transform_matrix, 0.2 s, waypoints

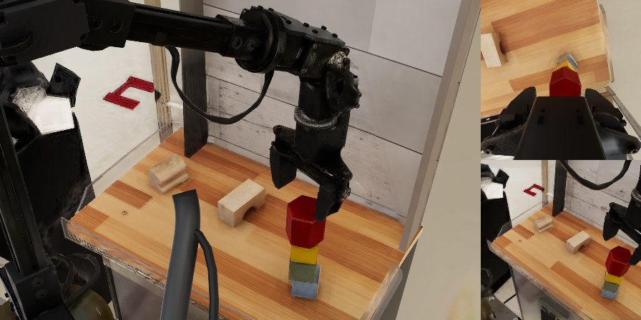R 255 -108 151, 0 2 -100, -30 -95 -2, 55. Camera -167 -293 585, 64 40 -65, 53 -85 0
matrix: 0.955 -0.297 -0.002 0.255 -0.297 -0.955 0.018 -0.108 -0.007 -0.016 -1.000 0.151; gripper: 0.055

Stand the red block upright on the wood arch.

matrix: 0.955 -0.298 -0.003 0.254 -0.297 -0.955 0.018 -0.111 -0.008 -0.016 -1.000 0.120; gripper: 0.056
